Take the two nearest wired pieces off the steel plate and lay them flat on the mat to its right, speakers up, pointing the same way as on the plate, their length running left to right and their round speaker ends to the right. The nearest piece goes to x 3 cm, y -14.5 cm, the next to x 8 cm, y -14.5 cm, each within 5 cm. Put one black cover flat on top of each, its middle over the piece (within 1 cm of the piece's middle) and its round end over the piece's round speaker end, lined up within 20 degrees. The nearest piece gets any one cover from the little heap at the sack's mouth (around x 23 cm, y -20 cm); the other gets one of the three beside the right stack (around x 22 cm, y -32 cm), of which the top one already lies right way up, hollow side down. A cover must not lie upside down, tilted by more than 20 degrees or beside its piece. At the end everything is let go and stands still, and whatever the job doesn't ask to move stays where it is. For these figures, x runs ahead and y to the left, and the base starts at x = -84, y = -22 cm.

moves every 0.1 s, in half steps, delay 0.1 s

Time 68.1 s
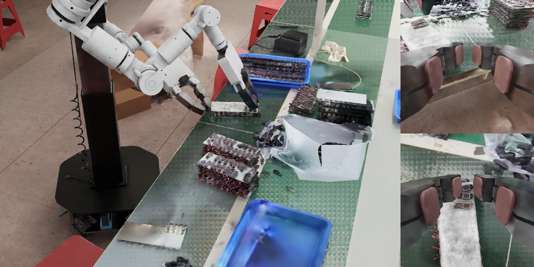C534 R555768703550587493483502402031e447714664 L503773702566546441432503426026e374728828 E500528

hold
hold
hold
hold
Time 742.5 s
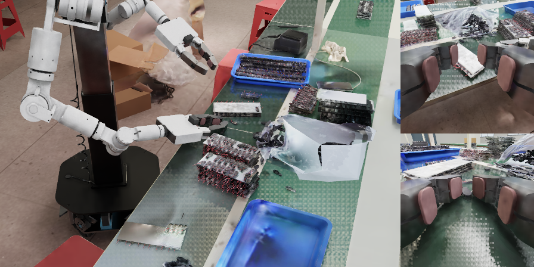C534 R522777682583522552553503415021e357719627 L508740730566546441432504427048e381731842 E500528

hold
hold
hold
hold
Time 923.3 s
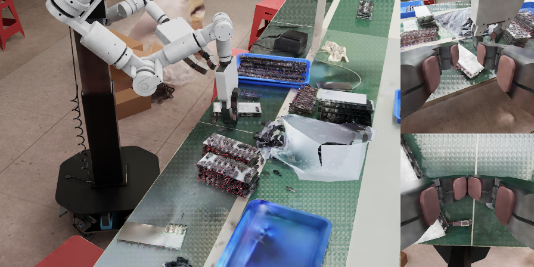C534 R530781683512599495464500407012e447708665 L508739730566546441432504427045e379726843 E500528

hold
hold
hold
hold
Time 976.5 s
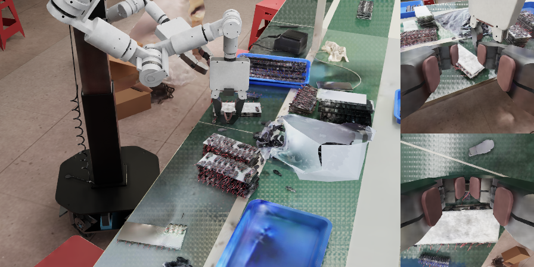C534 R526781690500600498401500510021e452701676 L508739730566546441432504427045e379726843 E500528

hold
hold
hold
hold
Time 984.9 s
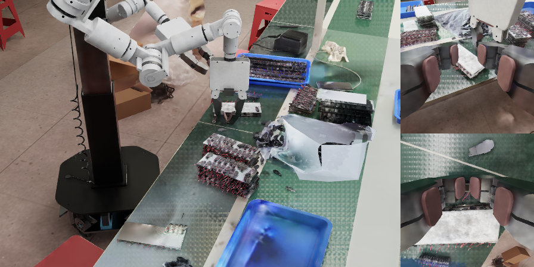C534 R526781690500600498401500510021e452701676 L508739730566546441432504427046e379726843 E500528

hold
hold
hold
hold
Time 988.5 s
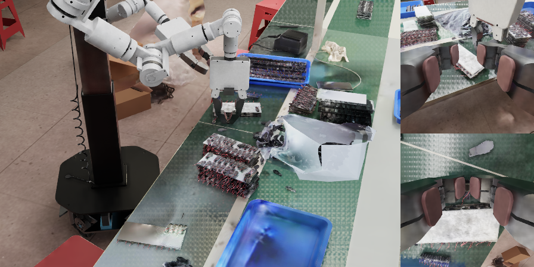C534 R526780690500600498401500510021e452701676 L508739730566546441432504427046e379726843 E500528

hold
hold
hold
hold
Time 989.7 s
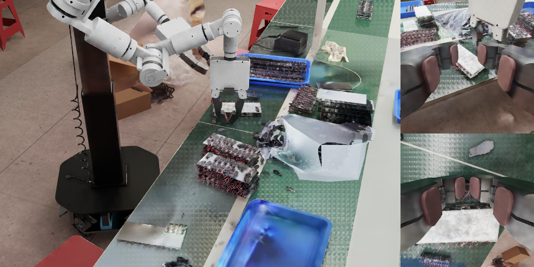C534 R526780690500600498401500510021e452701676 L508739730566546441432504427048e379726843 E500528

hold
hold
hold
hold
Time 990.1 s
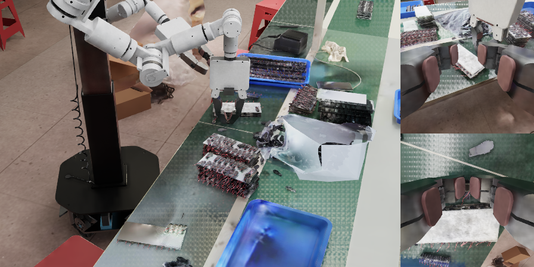C534 R526780690500600498401500510021e452701676 L508739730566546441432504427048e379726843 E500528

hold
hold
hold
hold
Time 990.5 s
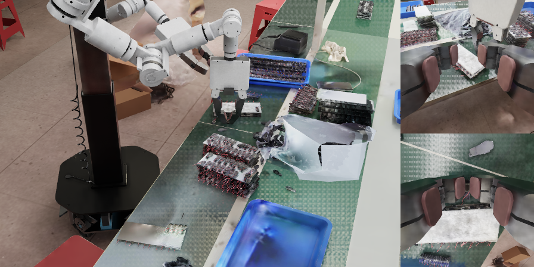C534 R526780690500600498401500510021e452701676 L508739730566546441432504427048e379726843 E500528

hold
hold
hold
hold
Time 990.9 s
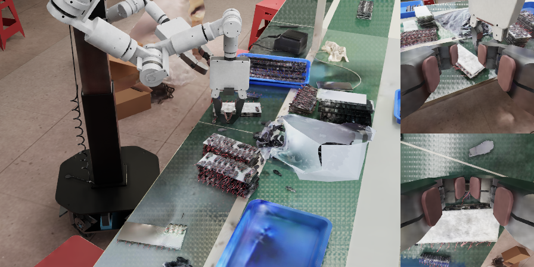C534 R526780690500600498401500510021e452701676 L508739730566546441432504427048e379726843 E500528

hold
hold
hold
hold
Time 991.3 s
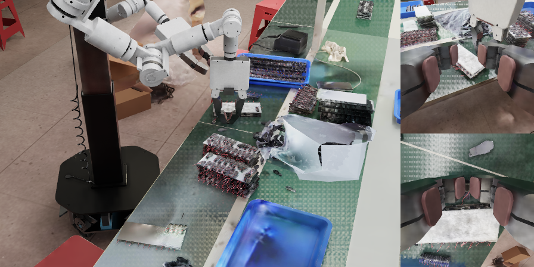C534 R526780690500600498401500510021e452701676 L508739730566546441432504427047e379726843 E500528

hold
hold
hold
hold
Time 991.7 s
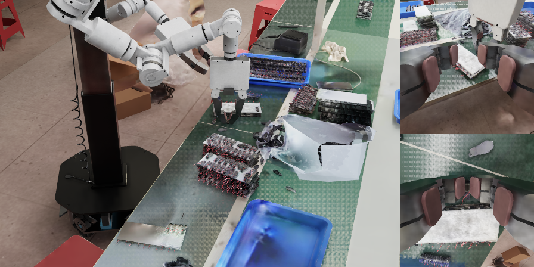C534 R526780690500600498401500510021e452701676 L508739730566546441432504427047e379726843 E500528

hold
hold
hold
hold
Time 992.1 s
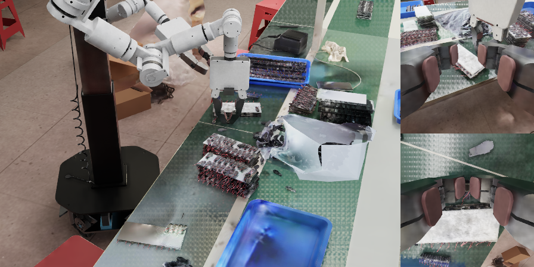C534 R526780690500600498401500510021e452701676 L508739730566546441432504427047e379726843 E500528

hold
hold
hold
hold
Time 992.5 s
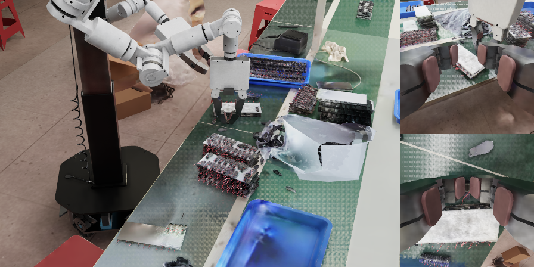C534 R526780690500600498401500510021e452701676 L508739730566546441432504427046e379726843 E500528

hold
hold
hold
hold
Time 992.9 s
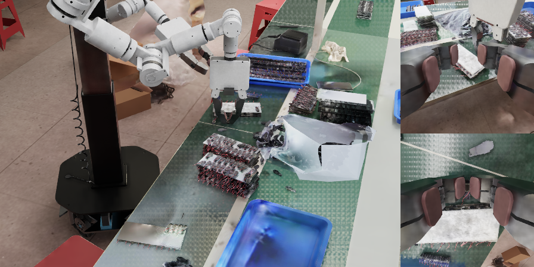C534 R526780690500600498401500510021e452701676 L508739730566546441432504427046e379726843 E500528

hold
R502500500
R504502501
hold
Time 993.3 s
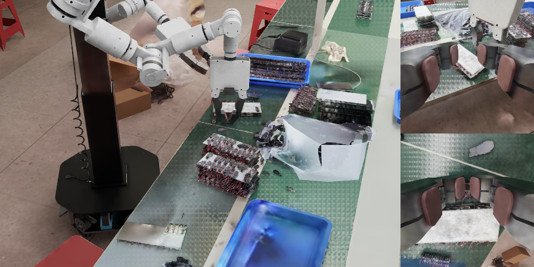C534 R526780690499600498401500510021e452700676 L508739730566546441432504427046e379726843 E500528

R500504500
R500504500
R500504500
R500504500
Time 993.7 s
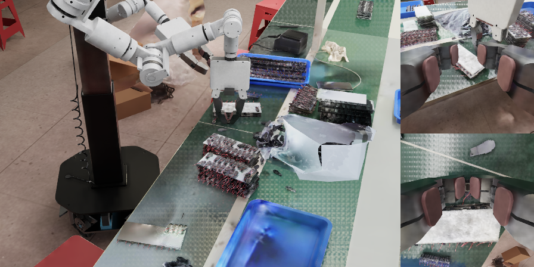C534 R526780690500600498401500510021e452700676 L508739730566546441432504427046e379726843 E500528

hold
hold
hold
hold
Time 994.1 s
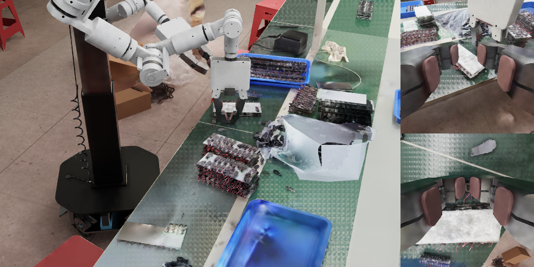C534 R527780690500600498401500510021e452700676 L508739730566546441432504427046e379726843 E500528

hold
hold
hold
hold
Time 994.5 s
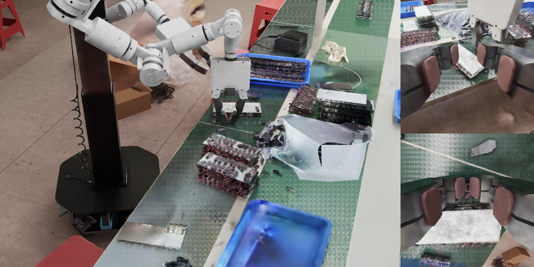C534 R527780690500600498401500510021e452700676 L508739730566546441432504427045e379726843 E500528

hold
hold
hold
hold
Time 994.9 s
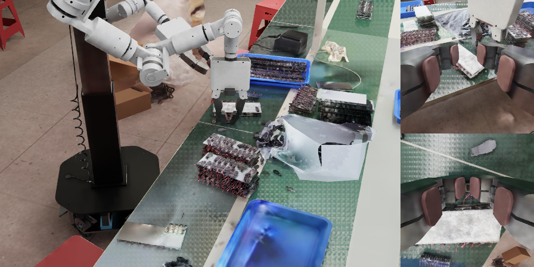C534 R527780690500600498401500510021e452700676 L508739730566546441432504427045e379726843 E500528

hold
hold
hold
hold
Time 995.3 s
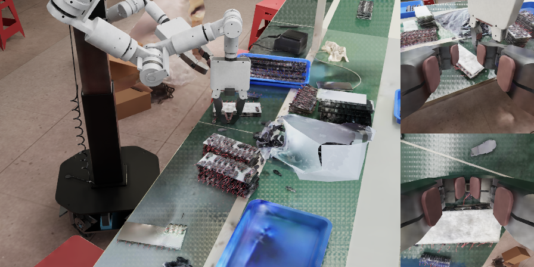C534 R527780690500600498401500510021e452700676 L508739730566546441432504427045e379726843 E500528

hold
hold
hold
hold
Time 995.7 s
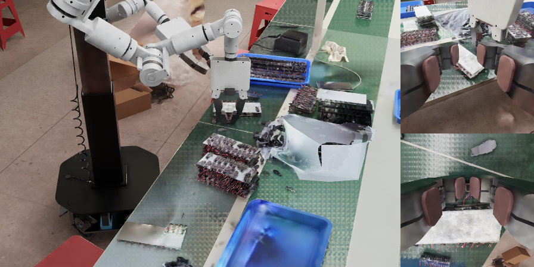C534 R527780690500600498401500510021e452700676 L508739730566546441432504427045e379726843 E500528

hold
hold
hold
hold
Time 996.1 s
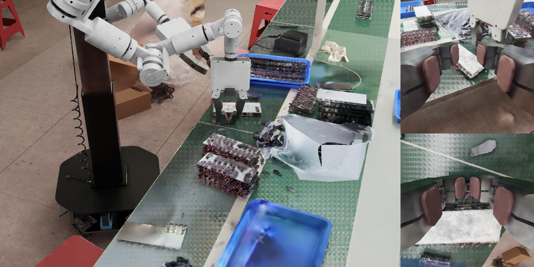C534 R527780690500600498401500510021e452700676 L508739730566546441432504427046e379726843 E500528

hold
hold
hold
hold
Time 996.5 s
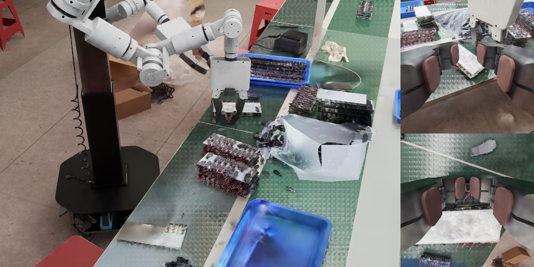C534 R527780690500600498401500510021e452700676 L508739730566546441432504427046e379726843 E500528

hold
hold
hold
hold
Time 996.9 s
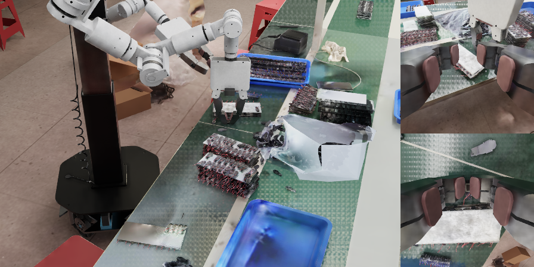C534 R527780690500600498401500510021e452700676 L508739730566546441432504427046e379726843 E500528

hold
hold
hold
hold
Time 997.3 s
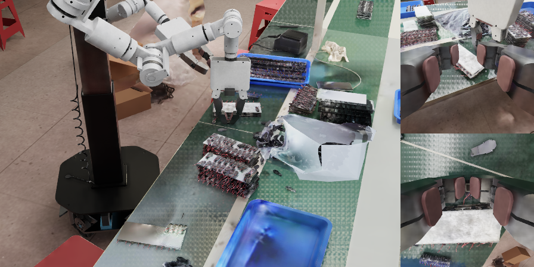C534 R527780690500600498401500510021e452700676 L508739730566546441432504427046e379726843 E500528

hold
hold
hold
hold
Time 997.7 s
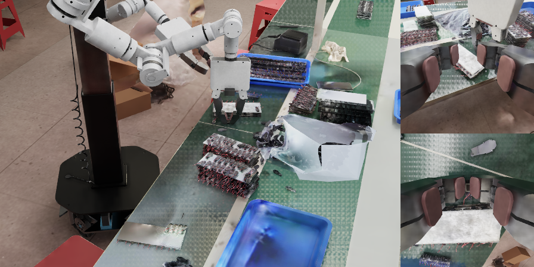C534 R527780690500600498401500510021e452700676 L508739730566546441432504427047e379726843 E500528

hold
hold
hold
hold
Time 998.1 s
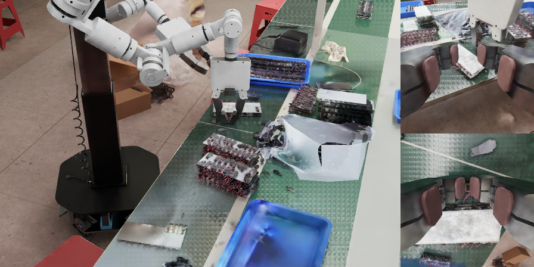C534 R527780690500600498401500510021e452700676 L508739730566546441432504427047e379726843 E500528

hold
hold
hold
hold
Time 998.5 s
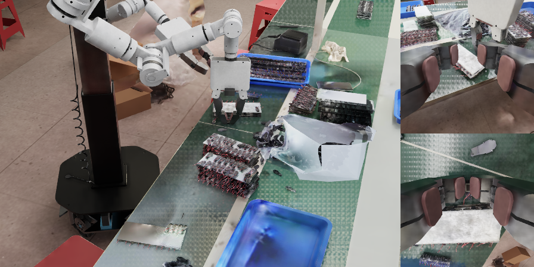C534 R527780690500600498401500510021e452700676 L508739730566546441432504427047e379726843 E500528

hold
hold
hold
hold
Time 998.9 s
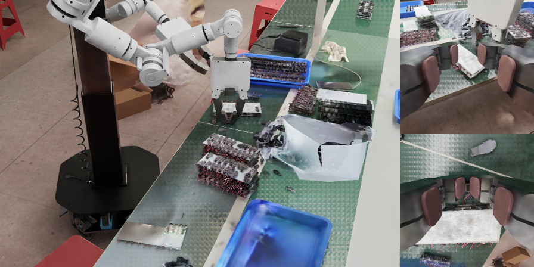C534 R527780690500600498401500510021e452700676 L508739730566546441432504427047e379726843 E500528

hold
hold
hold
hold
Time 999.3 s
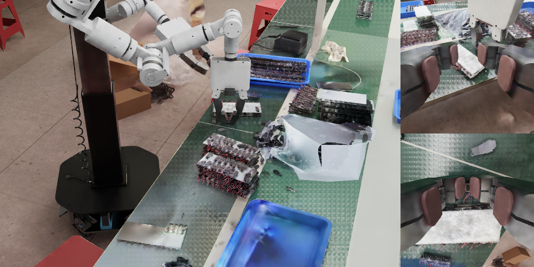C534 R527780690500600498401500510021e452700676 L508739730566546441432504427048e379726843 E500528

hold
hold
hold
hold
